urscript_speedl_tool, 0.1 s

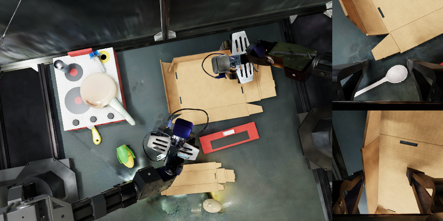R 198 743 226, -33 92 20, 24 28 -93, 62. L 36 749 -10, 13 83 55, 96 3 -28, 63. Camera 767, 0 100 7, 100 0 0

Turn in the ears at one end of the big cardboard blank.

speedl(in_tool([0.000, 0.000, 0.000, 0.00, 0.00, 0.00]), a=5) # right
rq_move(3) # right
speedl(in_tool([-0.003, 0.002, 0.016, 0.00, 0.00, 0.00]), a=5) # left
rq_move(0) # left
